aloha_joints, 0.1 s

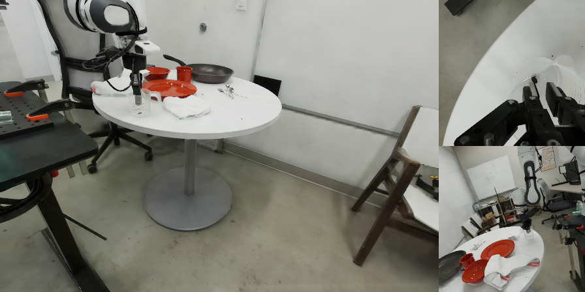R joints -19 28 4 -143 -18 171 38, 434 -86 54, -2 -1 -100, 58 82 -1, 16. Camera 16 -769 350, 69 50 -52, 63 -77 10
[-0.327, 0.488, 0.074, -2.503, -0.309, 2.987, 0.665, 0.19]

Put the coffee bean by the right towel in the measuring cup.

[-0.329, 0.482, 0.076, -2.510, -0.307, 3.005, 0.671, 0.26]
